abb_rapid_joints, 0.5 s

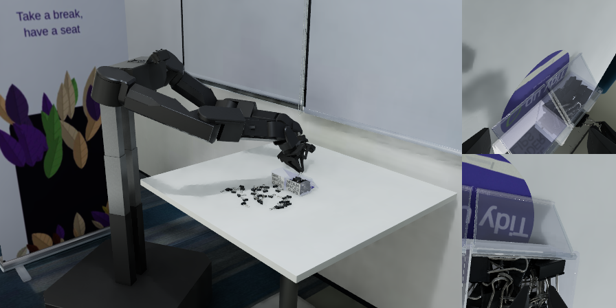R joints -70 -9 79 -31 -40 21 51, 636 93 88, 44 16 -88, 86 -36 37, 11. L joints 45 -29 -29 49 113 35 -58, 598 263 58, 40 -72 -56, 62 -24 75, 60. Camera 987 -1670 802, -32 88 -34, 94 34 0
T_ROB_R: MoveAbsJ [-69.9,-9.0,78.7,-30.8,-39.9,20.9,51.1], vmax, fine, tool0;
T_ROB_R: g_MoveTo 11.3;
T_ROB_L: MoveAbsJ [45.0,-29.4,-28.6,49.4,113.1,35.2,-58.1], vmax, fine, tool0;
T_ROB_L: g_MoveTo 60.3;

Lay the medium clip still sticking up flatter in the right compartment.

T_ROB_R: MoveAbsJ [-69.2,-6.8,78.6,-34.6,-40.0,19.9,52.0], vmax, fine, tool0;
T_ROB_R: g_MoveTo 0.0;
T_ROB_L: g_MoveTo 60.5;
